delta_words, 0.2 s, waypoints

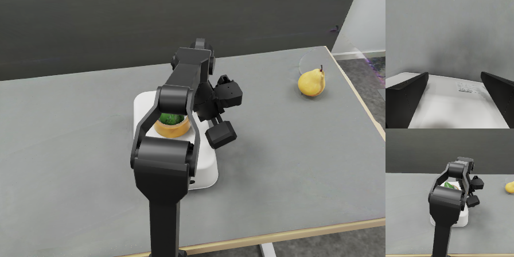R 61 627 482, 36 93 8, 29 -3 -96, 85. Camera 709, -1 79 61, 100 1 0

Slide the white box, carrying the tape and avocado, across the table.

R left 26 near 9 tipnear 1 tipleft 1 open 1
